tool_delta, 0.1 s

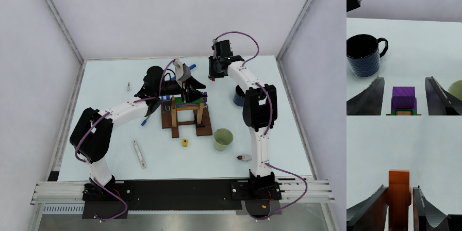R 172 873 737, -18 77 61, 98 14 11, 20. L 98 692 511, 100 -4 7, 7 0 -100, 36. Camera 961, -2 87 50, 100 3 0

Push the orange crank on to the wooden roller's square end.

R560502423510520520481 L500500500500500500501
